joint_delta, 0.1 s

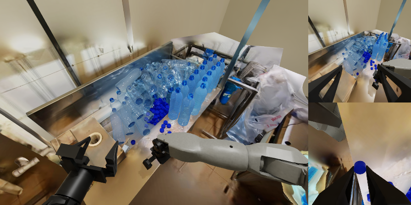R joints -47 -29 87 99 34 -34 76, 409 25 20, 0 0 -100, 78 63 0, 31. L joints -43 9 12 -162 14 40 6, 324 217 414, 96 -18 -20, -19 -98 0, 89. Torso joints -81. Base. Head 0 49. Camera 158 61 774, 67 -1 -74, -1 -100 0

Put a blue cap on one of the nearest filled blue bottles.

R496496500517500496515469 L550524496547517499526500 B500500500
